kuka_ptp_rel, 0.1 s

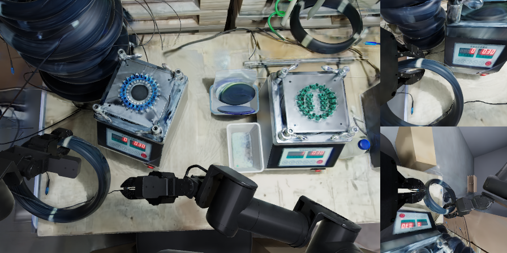R joints -15 -21 64 -126 -2 54 30, 209 195 227, 1 81 -59, 100 -1 0, 6. L joints 35 78 1 -116 -21 13 -35, 361 400 159, 39 -11 -91, -89 23 -41, 37. Camera 197 16 1097, 21 0 -98, -2 -100 0

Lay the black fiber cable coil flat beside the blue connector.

R: PTP_REL {A1 -0.07, A2 -0.04, A3 0.06, A4 0.00, A5 -0.18, A6 0.00, A7 -0.13}
R: GRIP(0.0)
L: PTP_REL {A1 -5.15, A2 -2.02, A3 -4.26, A4 1.75, A5 -1.57, A6 -0.41, A7 -2.38}
L: GRIP(0.0)
